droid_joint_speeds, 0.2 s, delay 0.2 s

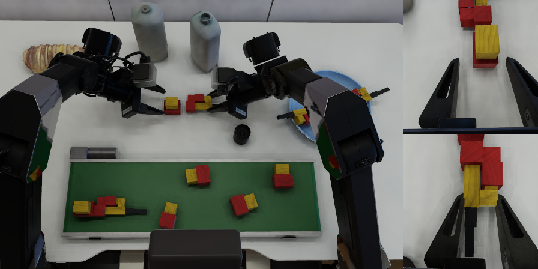R joints 22 139 -96 24 44 -57, 399 -37 20, 1 76 -65, 100 0 1, 31. L joints -18 131 -92 29 -47 63, 391 85 42, 2 -77 -63, -100 -1 -2, 51. Camera 1 2 865, 35 -2 -94, 0 -100 2

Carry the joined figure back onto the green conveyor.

[0.00, 0.00, 0.00, 0.00, 0.00, 0.00, 1.00, -0.03, 0.03, 0.04, -0.10, 0.01, -0.04, 0.47]
